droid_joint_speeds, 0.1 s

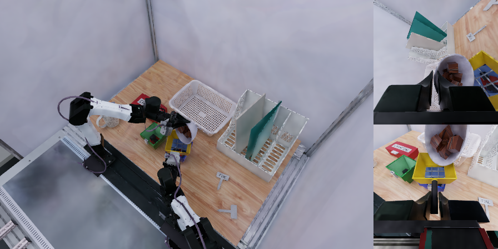R joints 68 51 12 22 37 9, 194 -87 131, 84 48 -23, 50 -87 1, 17. L joints -39 88 57 19 28 61, 342 -42 246, 36 -91 -19, -60 -7 -80, 7. Camera -169 -454 1235, 43 35 -84, 63 -78 0

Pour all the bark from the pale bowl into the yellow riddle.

[0.00, 0.00, 0.00, 0.00, 0.00, 0.00, 1.00, -0.12, -0.10, -0.45, 0.62, -0.12, 0.31, 1.00]
